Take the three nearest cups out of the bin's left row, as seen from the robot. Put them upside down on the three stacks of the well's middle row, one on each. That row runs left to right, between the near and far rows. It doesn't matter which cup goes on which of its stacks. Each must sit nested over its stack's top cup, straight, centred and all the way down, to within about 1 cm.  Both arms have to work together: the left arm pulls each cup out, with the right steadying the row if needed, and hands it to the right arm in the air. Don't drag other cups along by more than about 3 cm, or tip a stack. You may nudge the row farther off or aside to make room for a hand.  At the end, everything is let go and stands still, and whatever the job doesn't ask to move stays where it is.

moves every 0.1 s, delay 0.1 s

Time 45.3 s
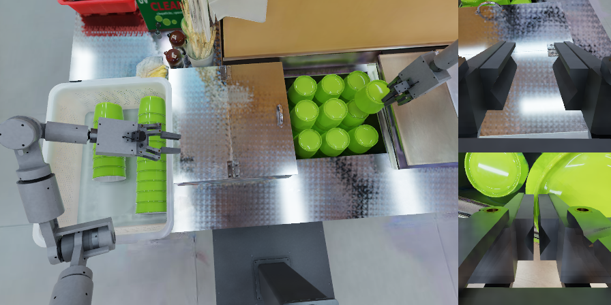C575 R636704347499600500462500592003e672639286 L463677302587549504503504400029e398664232

R500507500
R500502500e495504498
Re494503499
hold
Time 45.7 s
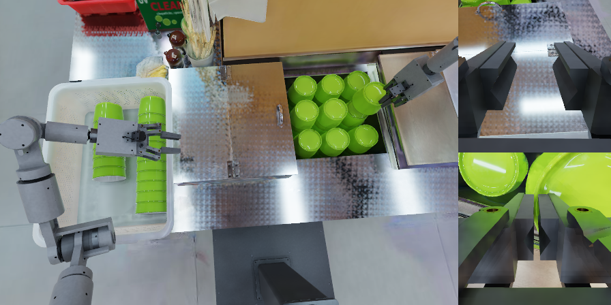C575 R636705348500600501462499592003e671641285 L463677302587549504503503400029e398664232

hold
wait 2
R500505500
R500510499
R500521498
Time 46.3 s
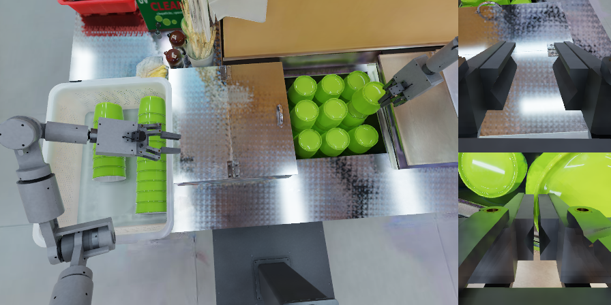C575 R636706348500600501461499592003e670642285 L463677302587549504503503400029e398664232

R501530498499501500497
R501528498
R500523499
R500520499
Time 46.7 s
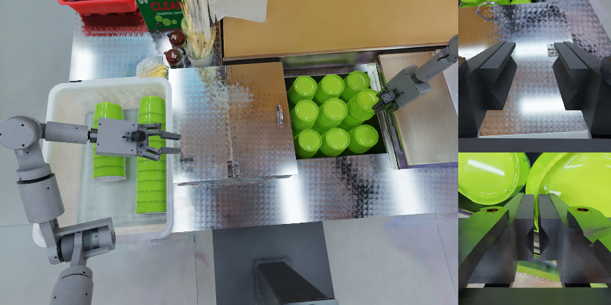C575 R637718347500600500462500593003e669646282 L463677302587549504502503400029e398664232

R500517500e495509494
R500516499e494509494
R499516499
R500514500
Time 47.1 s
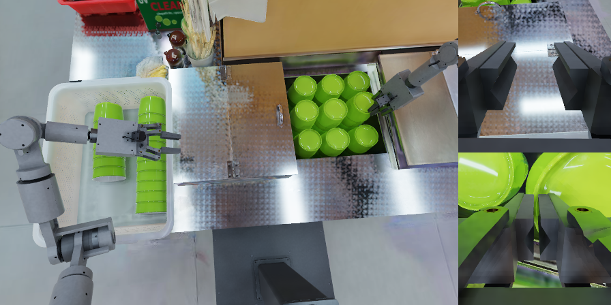C575 R636725347500600500462500593003e668648281 L463677302587549504502503400029e398664232

R500511500
R500506500
hold
hold
